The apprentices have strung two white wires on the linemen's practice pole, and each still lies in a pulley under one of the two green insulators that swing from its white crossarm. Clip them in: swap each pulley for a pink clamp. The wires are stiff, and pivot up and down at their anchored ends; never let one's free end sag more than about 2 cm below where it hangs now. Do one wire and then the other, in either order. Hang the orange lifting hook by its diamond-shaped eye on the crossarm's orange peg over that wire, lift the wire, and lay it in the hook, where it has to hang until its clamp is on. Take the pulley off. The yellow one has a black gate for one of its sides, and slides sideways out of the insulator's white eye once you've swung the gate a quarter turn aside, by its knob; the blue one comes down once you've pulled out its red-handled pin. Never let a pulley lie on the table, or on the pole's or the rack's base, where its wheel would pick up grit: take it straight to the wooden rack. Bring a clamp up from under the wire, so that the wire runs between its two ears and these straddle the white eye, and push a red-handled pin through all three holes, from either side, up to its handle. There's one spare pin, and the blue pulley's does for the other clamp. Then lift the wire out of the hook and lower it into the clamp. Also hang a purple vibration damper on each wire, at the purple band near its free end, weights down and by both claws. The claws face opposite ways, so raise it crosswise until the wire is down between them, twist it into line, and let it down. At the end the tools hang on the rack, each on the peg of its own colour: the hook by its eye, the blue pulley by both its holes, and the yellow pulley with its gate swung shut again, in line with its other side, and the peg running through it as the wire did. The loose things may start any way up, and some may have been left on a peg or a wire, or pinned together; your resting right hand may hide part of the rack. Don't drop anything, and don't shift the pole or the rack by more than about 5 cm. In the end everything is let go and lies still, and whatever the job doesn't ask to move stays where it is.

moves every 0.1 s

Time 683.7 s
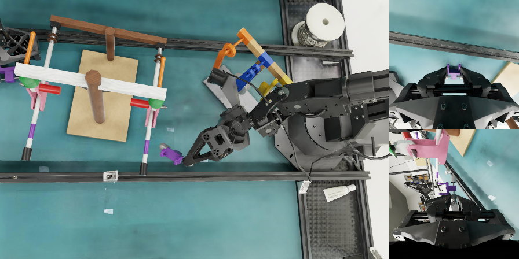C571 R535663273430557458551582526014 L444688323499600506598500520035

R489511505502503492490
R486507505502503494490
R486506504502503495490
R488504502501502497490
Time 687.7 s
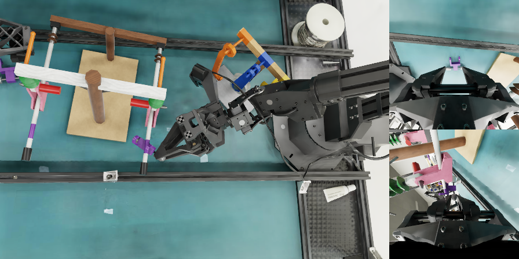C571 R521660274419541459546589499014 L444676322500600507599500510050

R504503497 L497490497503521498500
R504503497 L493495496502522499500
R504503497 L492497497502521499500
R505503497 L492498497502521498500
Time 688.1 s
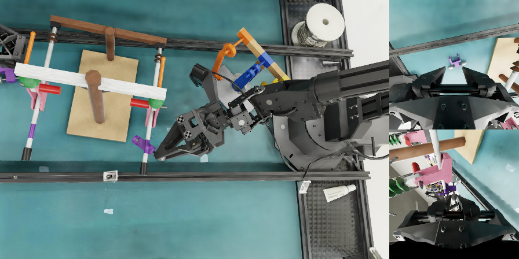C571 R521660274419541459546589498014 L443674320504599509599498483050

R505503497 L492499497502521497494
R505503497 L492499498502521497494
R505503497 L491500498502520498493
R504502497 L492500498502520498500
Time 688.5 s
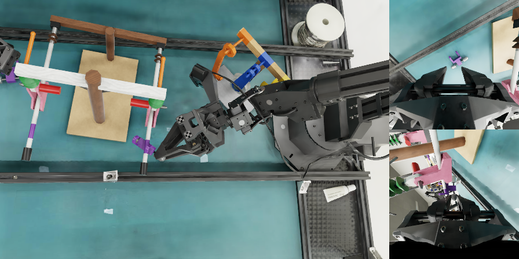C571 R521661274419542459546589498014 L441673319510599510590495457042

R504502497 L492500497502520498500
R504502497 L493500497503520498500
R504502497 L493499497503519497495
R503502497 L492499496502520498495
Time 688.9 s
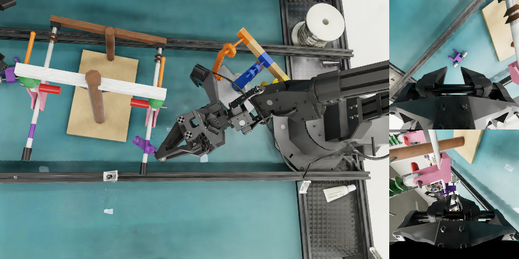C571 R521661274419542459546589498014 L439672318515598509575495434038

R503502497 L491499497502520498500
R503502497 L491500497502520498500
R503502497 L492500497502519498500
R503502497 L492501496502519498500
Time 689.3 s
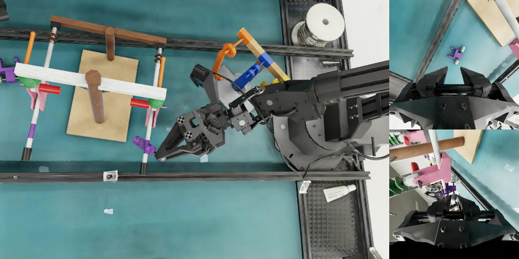C571 R521661274419542459546589498014 L437672317520598508555495417037

R503502497 L493501496503519497500
R503502498 L494502495503519497500
R503502498 L496503494503519498500
R503502498 L497505493504520499500
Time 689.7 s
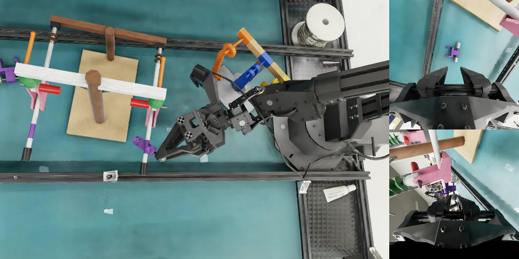C571 R521661274419542459546589498014 L436672315524597506531498405037

R503502498 L499507495503513499500
R503502498 L500509497501507499500
R503501498 L501510498500504500500
R502501498 L500512497
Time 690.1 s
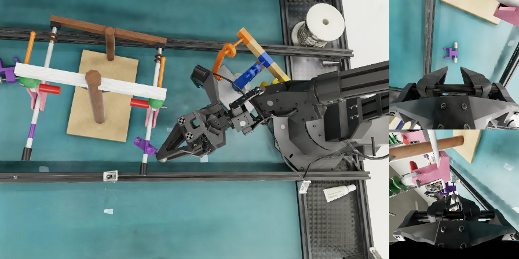C571 R522661274419542459547588499014 L436674315526596506522500403037

L500512498500503500500
L500510497
L499507498
L499505498
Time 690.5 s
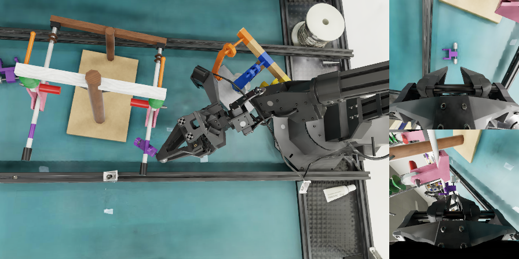C571 R522661274419542458547588499014 L436675315527596506521501402037

L498505498
L498504498
L498504498
L498504498
L498504498
L498504498
L498504498
L499503499
L499502499
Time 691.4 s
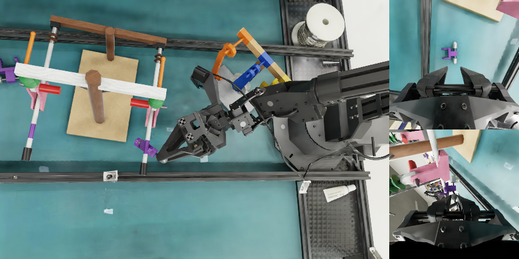C571 R522661273419542458547588499014 L436676314527596506520500402037

hold
hold
R500498500501503498490 L502513499
R499497498503505497490 L506525499499499500500
R498497497505509498490 L507527500
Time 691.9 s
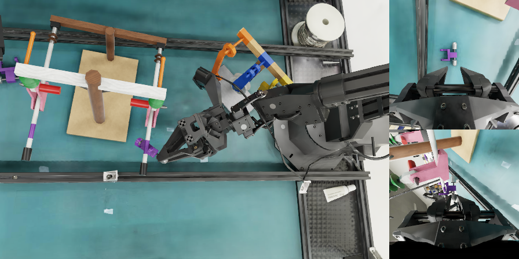C571 R522661273419545463549587499014 L437681314526596505521500402037

R496497497506512500490 L507524500
R496498498505514500490 L504520500
R497499498503514499490 L504516500
R498499499502514498490 L502509500
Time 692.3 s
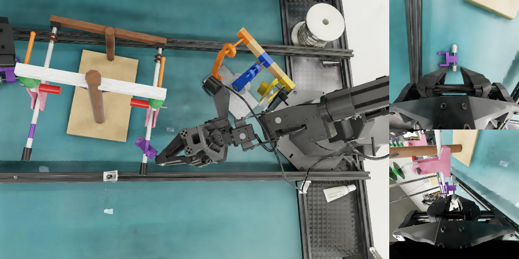C571 R522662272415548479549587502014 L439688314526596505521499402037

R497498499502514499490 L500504500
R495496499502515500490
R493496498502515500490
R493498498503517500490
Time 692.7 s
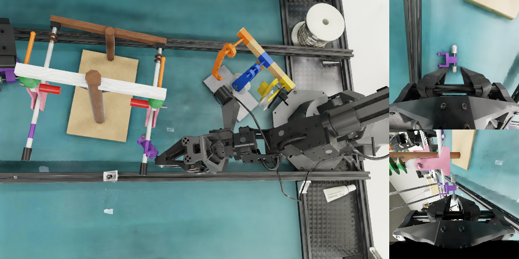C571 R521662272413550495550587500014 L439688314527596505521500402037

R494500498503517500490
R494500498504517500490
R494500498505517500490
R493500498505517500490
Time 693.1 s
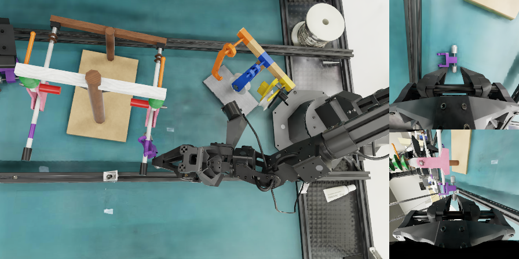C571 R520662272415550516550587496014 L439688314527596505521500402037

R494500497506516500490
R494500498507516500490
R494500498507516500490
R494500497507516500490
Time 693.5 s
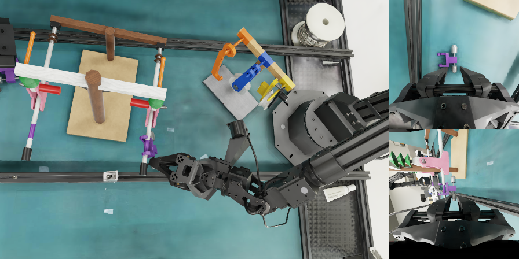C571 R519663272420549536550586494014 L439688314527596505521500402037

R494499498507516500490
R494499498507515500490
R493499498507515501490
R494500498504510504490
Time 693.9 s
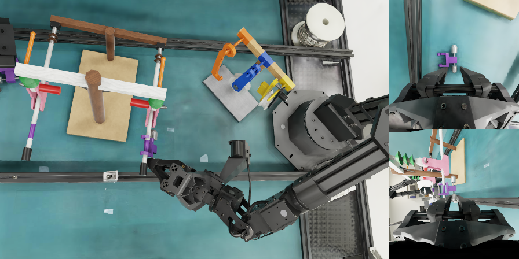C571 R518664272429545554549587492014 L439688314527596505521500402037

R496501498502504506490
R496501498501501508490
R496501497501499508490
R497502498502499508490
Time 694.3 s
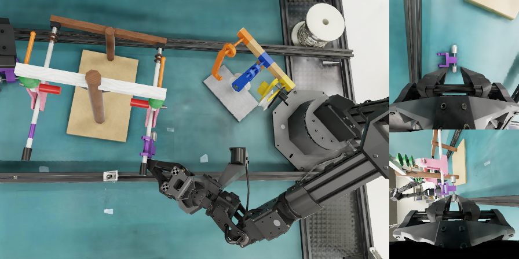C571 R517665271428539557542590492014 L439688314527596505521500402037

R498503499502499508490
R498503500502499508490
R498503500501499508490
R498502500501499505490
